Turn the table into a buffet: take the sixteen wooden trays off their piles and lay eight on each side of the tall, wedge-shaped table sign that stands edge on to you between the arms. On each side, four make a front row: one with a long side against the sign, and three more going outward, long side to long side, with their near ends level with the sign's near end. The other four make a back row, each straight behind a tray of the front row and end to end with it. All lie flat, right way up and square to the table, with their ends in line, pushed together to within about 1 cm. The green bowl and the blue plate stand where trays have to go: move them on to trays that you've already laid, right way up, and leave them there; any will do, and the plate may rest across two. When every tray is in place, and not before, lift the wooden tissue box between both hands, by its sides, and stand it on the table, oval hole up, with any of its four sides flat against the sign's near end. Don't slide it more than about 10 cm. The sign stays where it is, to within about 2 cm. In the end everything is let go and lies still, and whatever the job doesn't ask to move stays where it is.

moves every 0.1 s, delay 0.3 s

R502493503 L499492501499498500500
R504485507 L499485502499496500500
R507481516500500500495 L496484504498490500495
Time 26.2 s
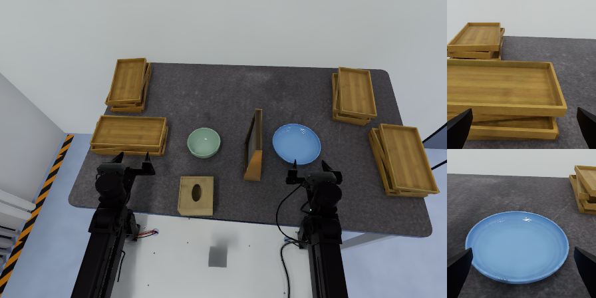C560 R572679342508523597600495493090 L420677350504521598600495497090

R509481523500500500495 L493489506497485500495
R513485529500500500493 L489493508496480500491
R515485533500500500500 L488494509496477499493
R518486539500500500492 L487494510496473498489
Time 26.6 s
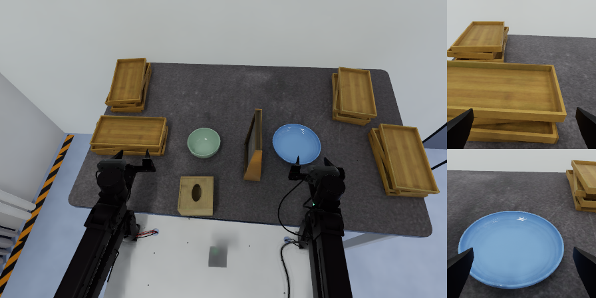C560 R575678345509528596600496491087 L420674351498525597600496502087

R520488544499501500494 L487494510496471497492
R524489551498501500490 L487495510496470496489
R528489557497501500493 L487498509495470496493
R530491560496501500489 L487500507495472496490
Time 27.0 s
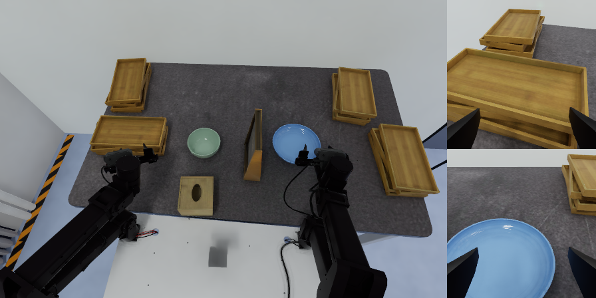C560 R583676357511534593599497489079 L417673354472533590595499530075

R530494560494502501492 L488500506495473496493
R530497559493502501488 L488501505496473496490
R530500558492502502492 L488501504496473496493
R531502557491502502489 L488501504496473495489
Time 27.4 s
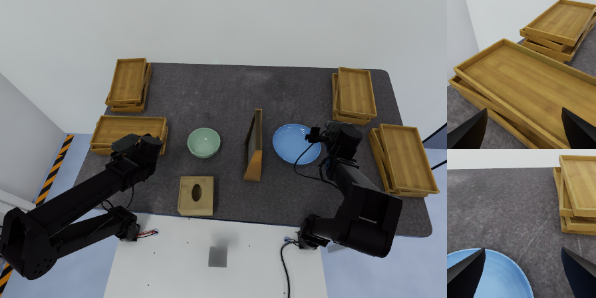C560 R595674378513540591599498487066 L414672359445542572579499561062

R531502556491502502492 L488500504496472495492
R529504553491502502489 L489501504495472494489
R527505551491503502493 L490503503495472494493
R525506547491502502491 L489503502495473494490
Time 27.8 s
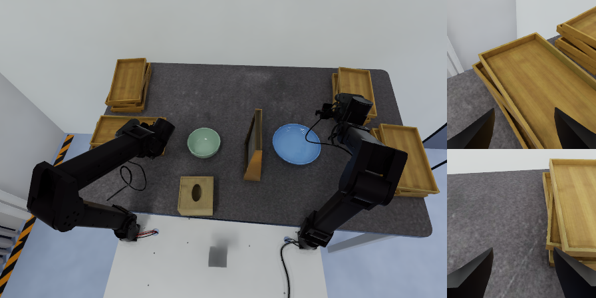C560 R608672401515548586599499484052 L411672363428550547554499584049

R523506543491502502494 L489504501495474494493
R521508537492502502493 L489509499496480496493
R519510534492502502495 L490514497496486497500
R514516528493501502495 L494510497497493499500
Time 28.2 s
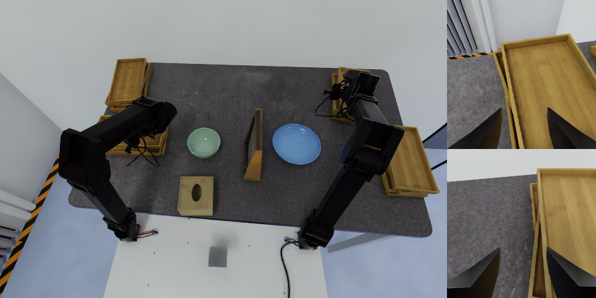C560 R620672421516556581598499481040 L407673367421559519522498598037

R511522522494501502500 L497503497497497501500
R505519512496500502500 L499500497497500501500
R501512504 L499500497497500501500
R500505501 L499500497497500501500
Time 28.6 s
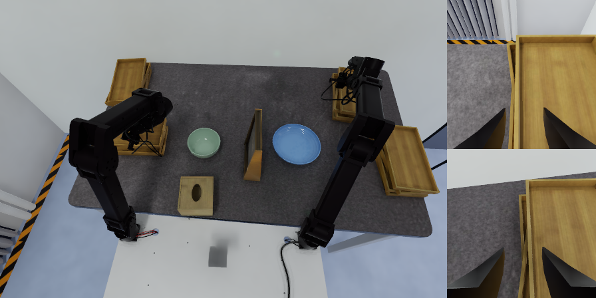C560 R627673434517561577598500479033 L405676368422563505505498600032

R500503502 L499500497497500502500
R500503501 L499500498497501501500
R500503502
R499504501
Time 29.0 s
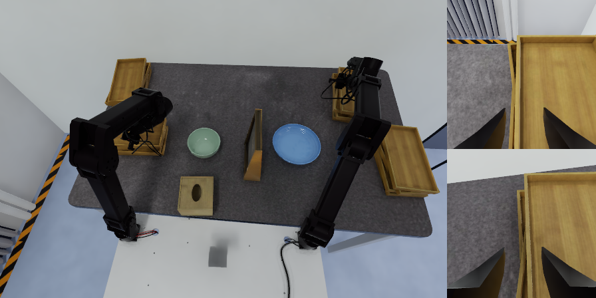C560 R628676435516563576598500479032 L405676367422563504505499600032

R499504500
R499502500
hold
hold
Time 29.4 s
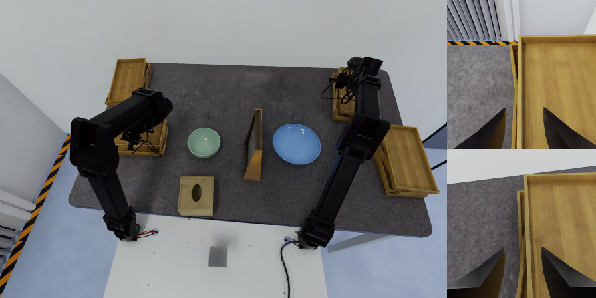C560 R628677435516563576598500479032 L405677367422563503505501600032

hold
hold
hold
L500503500
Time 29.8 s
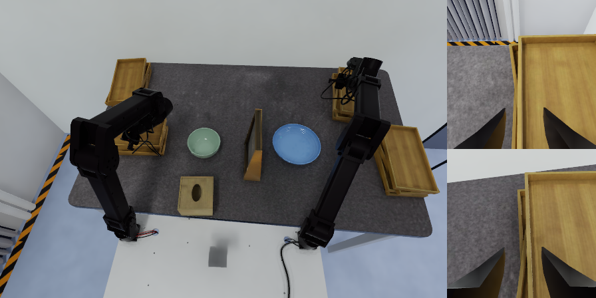C560 R628677435516563576598500479032 L404676367422562503505501600032

L500506499
L501507500
L501507501501499500500
L501508501
L501508501
L501509501
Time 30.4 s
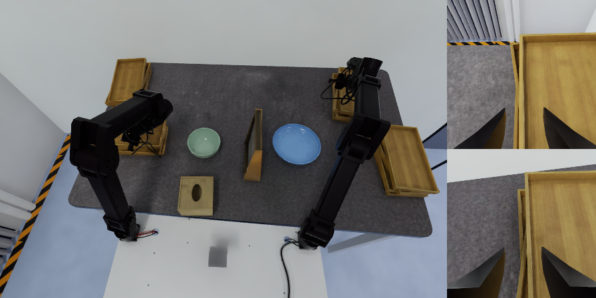C560 R628677435516563576598500479032 L404678366422562503505501600032

L501509501
L501509501
L500508501
L499509501
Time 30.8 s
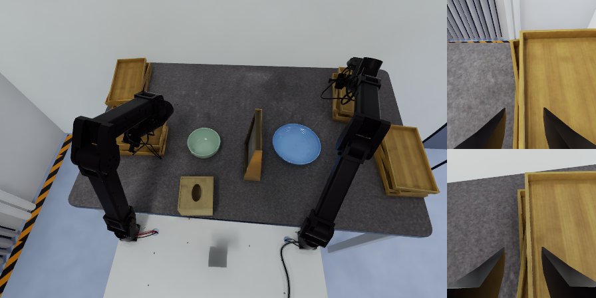C560 R628677435516563576598500479032 L404680366422562503505502600032

L499508501
L498508501
L498508501
L498508501
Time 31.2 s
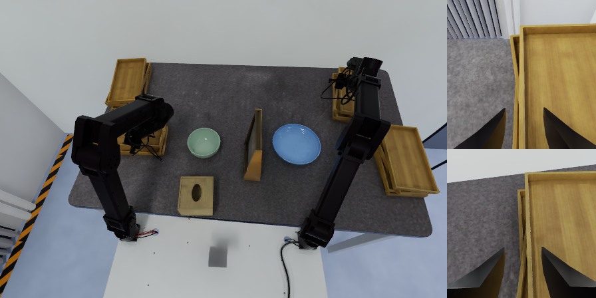C560 R628677435516563576598500479032 L404683366422562503505501600032

L498508502
L497508502
L497508501
L498508501
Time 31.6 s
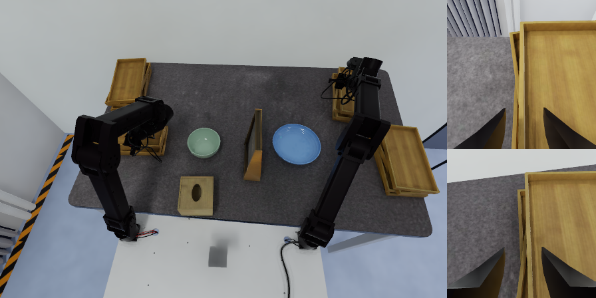C560 R628677435516563576598500479032 L403685366422562503504501600032

L498509501
L498508501
L498508501
L498508501
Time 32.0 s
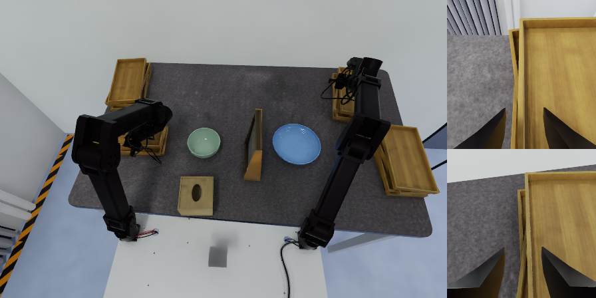C560 R628677435516563576598500479032 L402687366422562503504501600032

L499508501
L499508501
L499509501
L498508501
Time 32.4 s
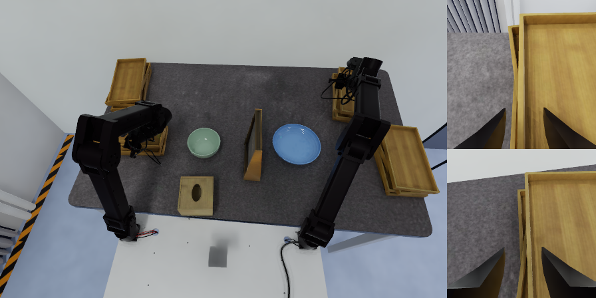C560 R628677435516563576598500479032 L402690366422562503504501600032

L498508502
L498509502
L500509501
L501512500
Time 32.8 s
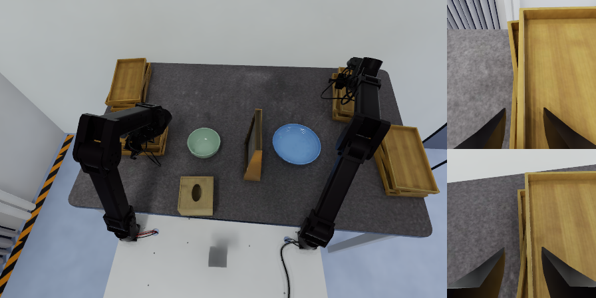C560 R628677435516563576598500479032 L401692366422562503505501600032

L501515499
L502516498500499497500
L500500500500500500500
L500500500500500500500
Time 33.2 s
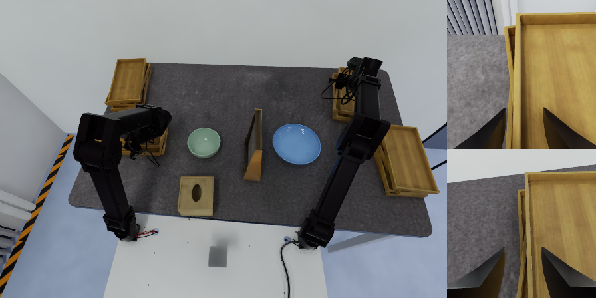C560 R628677435516563576598500479032 L400692367419558505506500600032

hold
L501502500
L501502500
R501498493497500500500 L501503500
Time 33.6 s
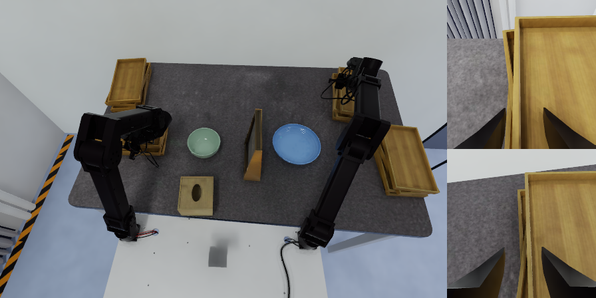C560 R628677435516563576598500479032 L399692368418557506506499600032

R501496486494500501500 L501503500
R502504474489500501500 L501503500
R504509465486499501500 L501503500
R505523478489500501500 L501503500
R505535494494500501500 L501503500
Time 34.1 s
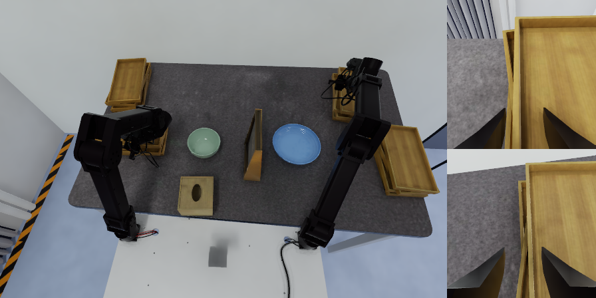C560 R628678432515568572598501479032 L399692368418557506506499600032

R502534504 L501503500
R502528506 L501503500
R502515507 L501502499
R502510506
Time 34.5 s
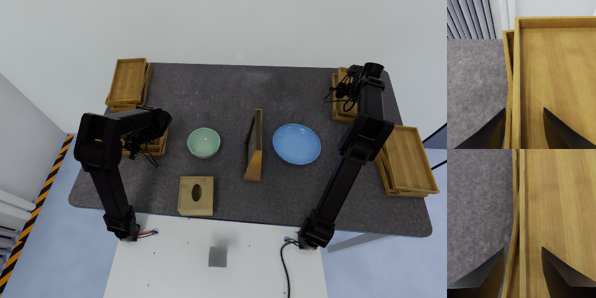C560 R628687426512576564598501480032 L399692368418556506507499600032

R501508502
R500508500
R500508498498500500468 L501501499500500499468
R500508497497500500468 L501501499500500499468
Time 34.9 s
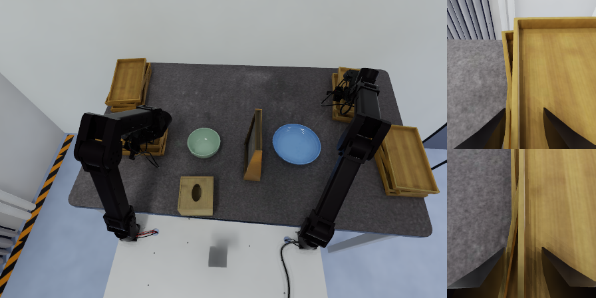C560 R629692429513575565598500480032 L399692368417556506507499600032

R498508497497500501482 L501502498499500499482
R499509496497501501495 L501501500500500499495
R499509496497501501495 L501501500500500499495
R499508496497501501495 L501501500500499499495
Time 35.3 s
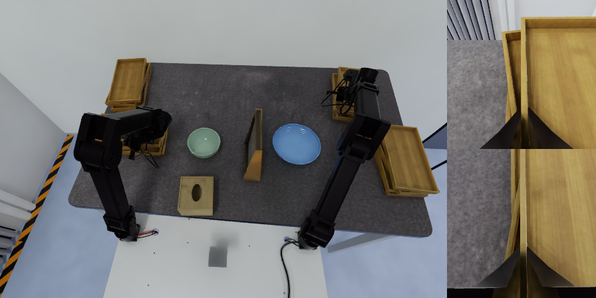C560 R629692429513574566598499481005 L399692368417556507507499600005

R499508496
R499508496
R499507497
R499507497
R499507497
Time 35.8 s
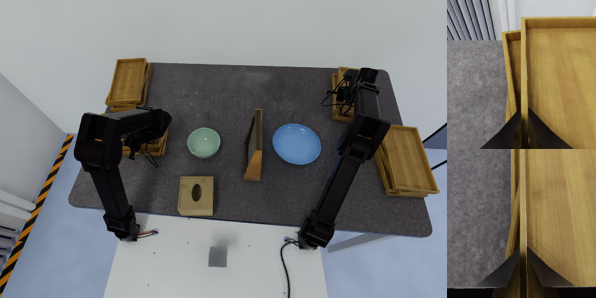C560 R629692429513574566598499481005 L399692368417556506507499600005

R499506497
R499506497
R499506497
R499507497
R499507497
R499507497
R499506497
R499506497
R499497497 L500492500
R499488497 L500484499
R495477496 L502471502500502500495
R492465497 L501460506500504503495
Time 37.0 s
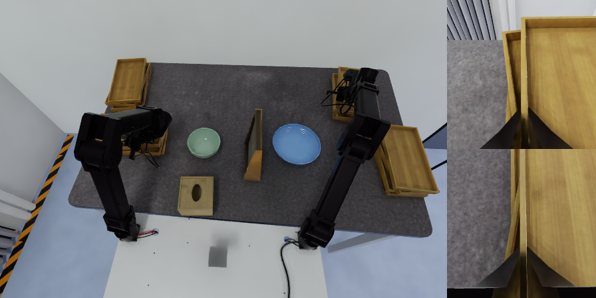C560 R629692429513574566598499481005 L399692368417556506507499600005

R480466497502498500495 L507458518500510507495
R471468498504497499495 L511458528501516511495
R453472500506496498495 L524466543502523512495
R441475500508496497495 L531471553503527513495
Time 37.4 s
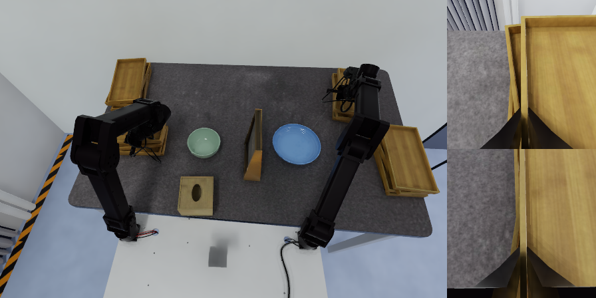C560 R627689426511579560598501480005 L403687368424565505506500600005

R434474501509495497495 L536477559504530513495
R434472502510495498495 L537478560505530513495
R444474502510497498495 L537481560506529513495
R452478503510498498495 L539483559507528512495
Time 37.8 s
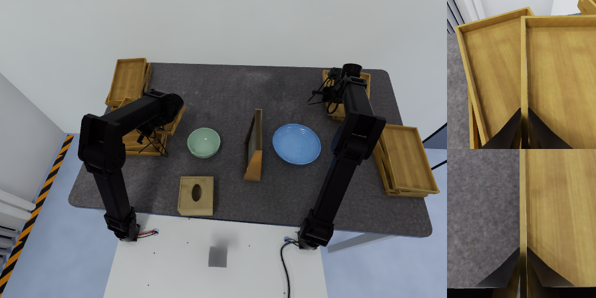C560 R607688422508581558599501485005 L417682382429566525533500595005

R463484505511499498495 L541486558506527511495
R469489506511499498495 L543489557506527509495
R481495509511500498495 L544491555507527508495
R490498511511500499495 L544491554507526508495
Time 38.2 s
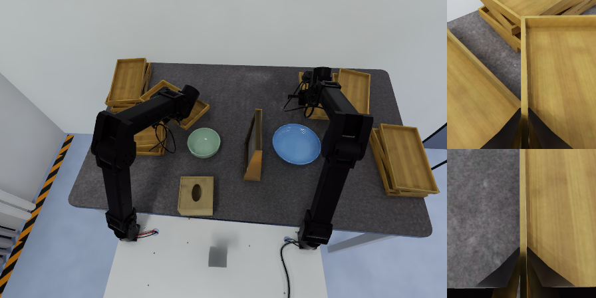C560 R583689419504581558600501492005 L436682401443564552567499575005

R499499514511501499495 L546490553508525507495
R504500515510501499495 L547490552508525506495
R504499515510501498495 L547492551508524506495
R505498513509501499495 L547494550508524506495
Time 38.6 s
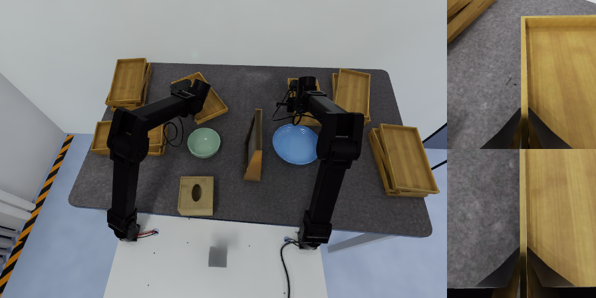C560 R574697417503581559600501494005 L458686420467563570590498543005

R505499511507500499495 L540500543507520505495
R504500510506500500495 L533506537507516505495
R504502509505500500495 L518513527507509505495
R504503507505500500495 L508518519507504504495
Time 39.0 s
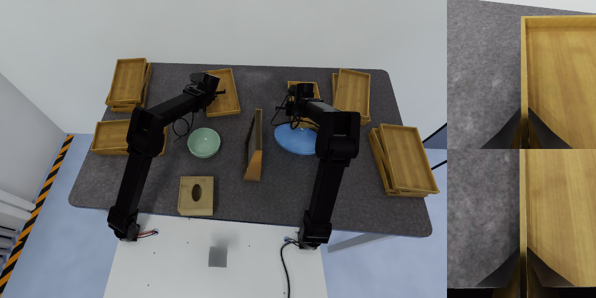C560 R575703419504578562600500493005 L480690436496562579600497508005

R504502504503500500495 L499514513507499504495
R503500502 L494507511508496503495
R502500501 L491499510508494503495
R502500501 L490500508507494503495
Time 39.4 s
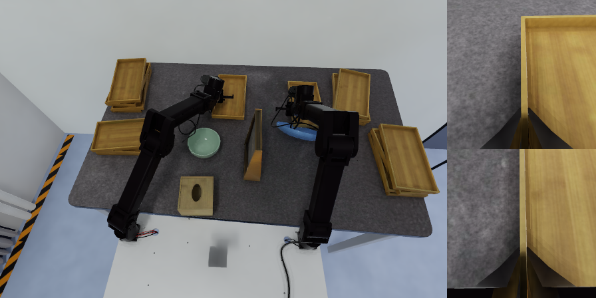C560 R576704421505576565600500493005 L490702442510562578599497489005

R502500501 L489498507505494504495
R502500501 L489497506504494504495
R502500501 L488496505504494504495
R502500501 L488496504504494505495
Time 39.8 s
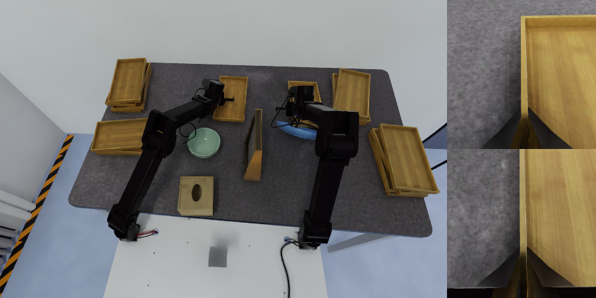C560 R576704421505575566600500493005 L491705443512559580599496488005

L488496504504494505495
L488495504503494505495
L490495504503494504495
L493495503503496502495
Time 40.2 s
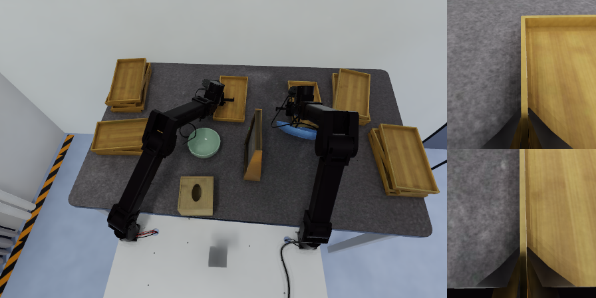C560 R576704421505575566600500493005 L491705443511558580599497489005

L496495503502498501495
L499495502
L499495502
L499496502
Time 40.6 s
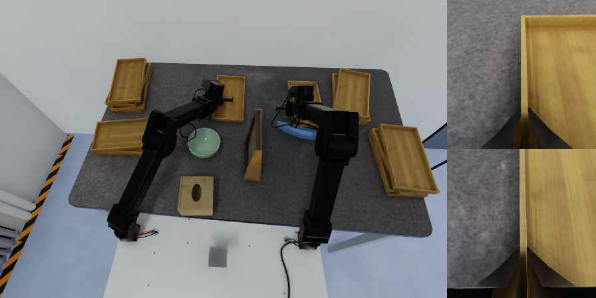C560 R576704421505575566600500493005 L488705444506558581600500492005

L500497501
L500497501
L500497501
L500498501
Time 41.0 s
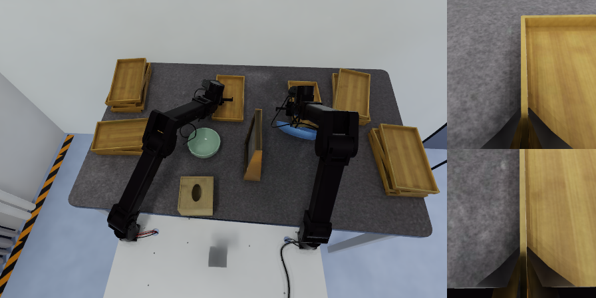C560 R576704421505575566600500493005 L488705444505557582600501493005

L500498501
L500498501
L500498501
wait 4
R501495504 L501500500
R500490508500501500495 L502500501
R500491511
R499493513 L501503499
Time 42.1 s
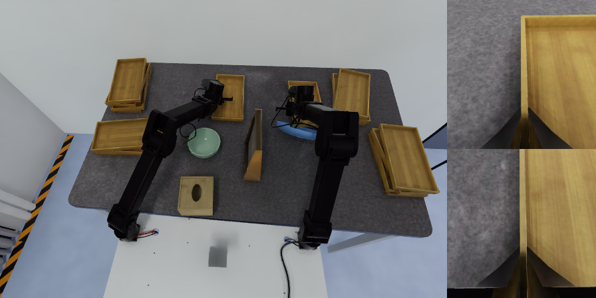C560 R576704421505575566600500493005 L488705444505557582600501493005

R498494513502501500495 L500509498
R498494512 L500510498
R498495509 L500509498
R499496505 L500507498
